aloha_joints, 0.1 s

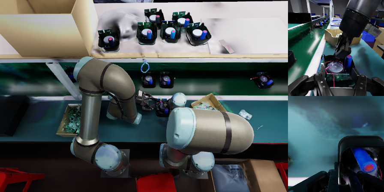R joints 84 -89 153 -174 -89 -5, 372 -129 34, 34 0 -94, 0 100 0, 13. L joints 68 -52 140 -217 -149 -133, 368 -19 77, -2 -91 -40, -100 2 1, 65. Camera -126 37 1038, 50 2 -86, 2 -100 -2
[1.188, -0.915, 2.451, -3.789, -2.598, -2.321, 0.74, 1.461, -1.561, 2.677, -3.043, -1.546, -0.091, 0.15]

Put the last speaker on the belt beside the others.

[1.264, -1.104, 2.478, -3.525, -2.643, -2.201, 0.73, 1.461, -1.561, 2.677, -3.043, -1.546, -0.091, 0.16]
